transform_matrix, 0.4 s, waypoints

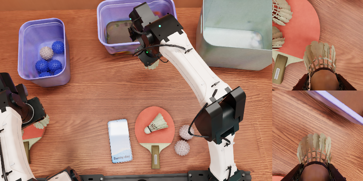R 416 -30 176, 27 1 -96, 57 -81 15, 25. L 219 362 142, 16 9 -98, 44 -90 -1, 27. Camera 20 34 893, 35 -1 -94, -3 -100 0
right matrix: 0.775 0.570 0.273 0.416 0.591 -0.807 0.008 -0.030 0.225 0.155 -0.962 0.176; gripper: 0.025
left matrix: 0.883 0.442 0.158 0.219 0.432 -0.897 0.094 0.362 0.183 -0.015 -0.983 0.142; gripper: 0.027

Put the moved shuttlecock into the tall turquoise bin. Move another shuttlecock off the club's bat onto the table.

right matrix: 0.781 0.529 0.333 0.424 0.563 -0.826 -0.010 -0.080 0.270 0.195 -0.943 0.236; gripper: 0.020
left matrix: 0.909 0.370 0.193 0.233 0.356 -0.929 0.102 0.336 0.217 -0.024 -0.976 0.162; gripper: 0.022
